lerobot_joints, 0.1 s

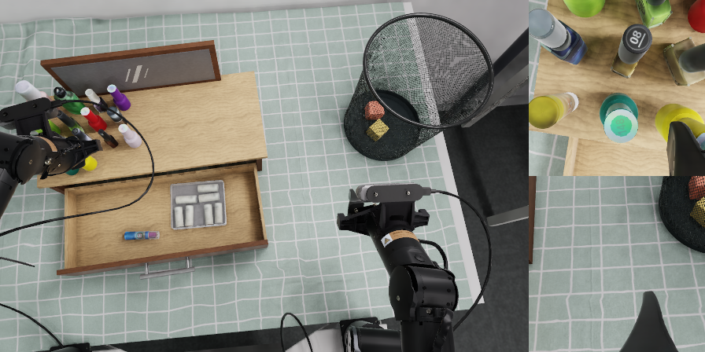R joints -10 48 -37 11 38 -12, 254 -305 215, 71 -3 -71, -3 -100 0, 54. L joints -18 95 -84 11 65 -32, 380 219 194, 34 6 -94, 20 -98 0, 16. Camera 124 -103 842, 28 -3 -96, -9 -100 1
{"right_j1.pos": -10.0, "right_j2.pos": 47.6, "right_j3.pos": -37.2, "right_j4.pos": 11.4, "right_j5.pos": 38.3, "right_j6.pos": -12.1, "right_grip.pos": 54, "left_j1.pos": -18.2, "left_j2.pos": 94.6, "left_j3.pos": -83.9, "left_j4.pos": 10.7, "left_j5.pos": 65.0, "left_j6.pos": -32.4, "left_grip.pos": 16}

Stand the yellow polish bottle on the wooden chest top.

{"right_j1.pos": -10.0, "right_j2.pos": 47.6, "right_j3.pos": -37.2, "right_j4.pos": 11.4, "right_j5.pos": 38.3, "right_j6.pos": -12.1, "right_grip.pos": 55, "left_j1.pos": -18.3, "left_j2.pos": 94.4, "left_j3.pos": -83.6, "left_j4.pos": 10.8, "left_j5.pos": 64.6, "left_j6.pos": -32.6, "left_grip.pos": 0}
